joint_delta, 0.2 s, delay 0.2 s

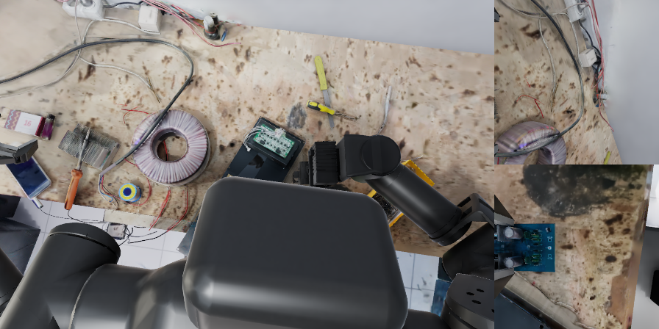R joints -24 -38 58 -109 54 -42 88, 255 -111 51, 0 -1 -100, -15 99 -1, 43. L joints 28 22 61 -113 1 29 -86, 256 541 242, 70 -40 -59, -50 -87 0, 107. Camera 114 34 922, 18 3 -98, 14 -99 0

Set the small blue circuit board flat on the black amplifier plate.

R590577487429573793584457
